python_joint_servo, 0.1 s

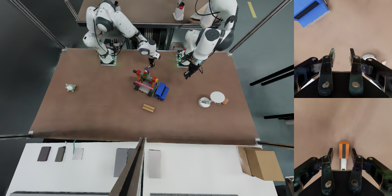R joints 65 32 16 -117 -15 149 -24, 80 70 26, -2 3 -100, 89 45 0, 44. L joints -19 -18 -2 -127 4 114 122, 453 367 364, 8 5 -99, -57 82 0, 30. Camera 877 25 1053, -31 0 -95, -2 100 0
right.servo_j([1.140, 0.564, 0.273, -2.037, -0.268, 2.609, -0.426])
right.gripper.move(0.044)
left.servo_j([-0.331, -0.315, -0.038, -2.219, 0.066, 1.994, 2.131])
left.gripper.move(0.030)

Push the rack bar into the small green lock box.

right.servo_j([1.148, 0.578, 0.266, -2.023, -0.274, 2.612, -0.420])
